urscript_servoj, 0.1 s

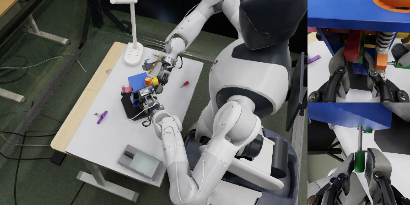R joints 8 -45 -41 -106 42 -13 17, 369 -1 126, 7 85 -52, 50 -48 -72, 16. L joints 64 -29 -24 -124 38 19 0, 416 84 185, 74 -63 -23, -65 -76 0, 14. Camera 110 743 1244, 19 -51 -84, -94 -35 0
servoj([0.1410, -0.7840, -0.7160, -1.8514, 0.7363, -0.2299, 0.2980]) # right
rq_move(222) # right
servoj([1.1193, -0.5101, -0.4223, -2.1665, 0.6557, 0.3327, 0.0009]) # left
rq_move(227) # left

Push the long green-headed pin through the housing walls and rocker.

servoj([0.1361, -0.8038, -0.7048, -1.8270, 0.7482, -0.2314, 0.2981]) # right
rq_move(234) # right
servoj([1.1223, -0.5116, -0.4192, -2.1702, 0.6532, 0.3251, 0.0026]) # left
rq_move(231) # left
